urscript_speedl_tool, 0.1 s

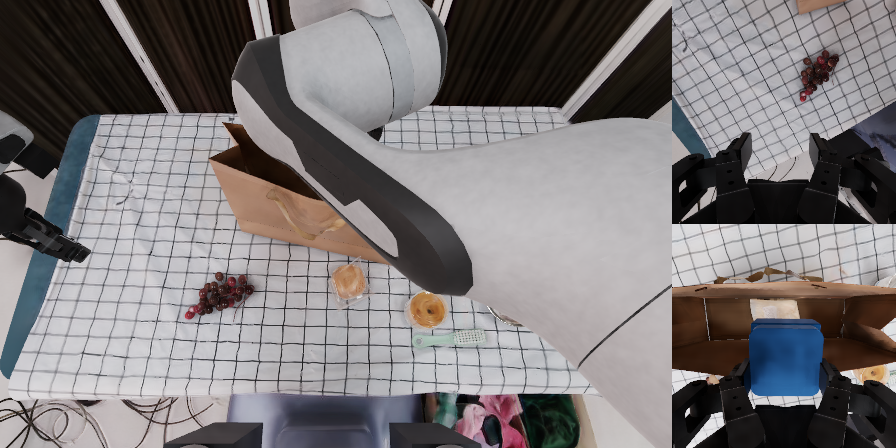R 1 495 327, 0 100 0, 97 0 -25, 55. L -376 472 165, 1 100 -1, 87 -1 -49, 51. Camera 842, 0 93 38, 100 0 0

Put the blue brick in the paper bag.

speedl(in_tool([0.000, 0.000, 0.000, 0.00, 0.00, 0.00]), a=5) # right
rq_move(152) # right
speedl(in_tool([0.000, 0.000, 0.000, 0.00, 0.00, 0.00]), a=5) # left
rq_move(101) # left
